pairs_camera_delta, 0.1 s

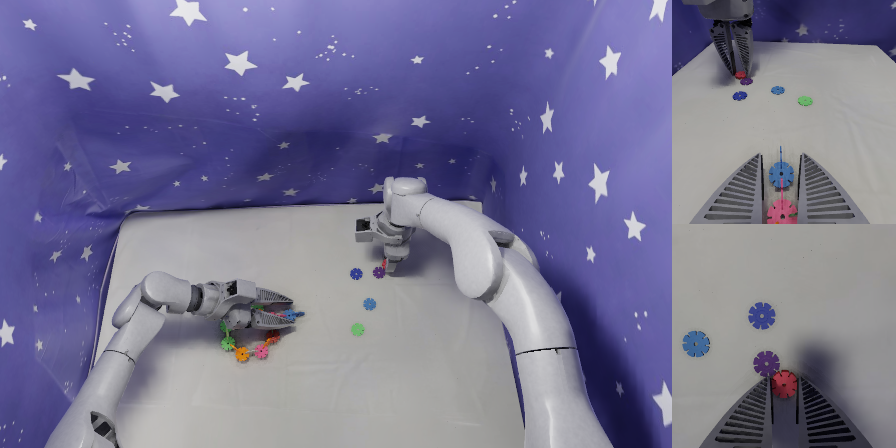R 136 99 1379, 0 48 88, 2 -88 48, 29. L -117 213 1289, 76 22 62, 13 87 -47, 43. Camera 1281, 0 -47 -88

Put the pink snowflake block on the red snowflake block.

R: position x=-1 y=-1 z=+0 grip=+13 | L: rotation rx=+0.1 ry=+0.0 rz=+0.0
